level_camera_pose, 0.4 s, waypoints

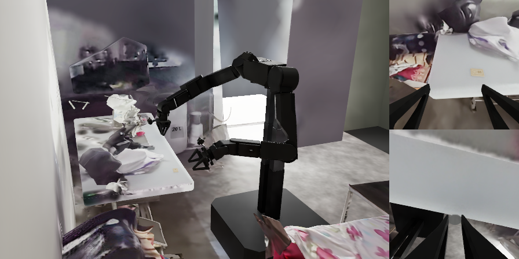R -202 769 2033, -5 100 -5, -51 2 86, 21. L -10 739 1524, -87 43 -23, -25 1 97, 89. Camera 798, 0 34 94, 100 0 0
R450692758495600495449502586021 L497685631413543477475501597089

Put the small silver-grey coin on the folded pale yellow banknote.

R453687727487597481429504570011 L509681620413539471468500595100
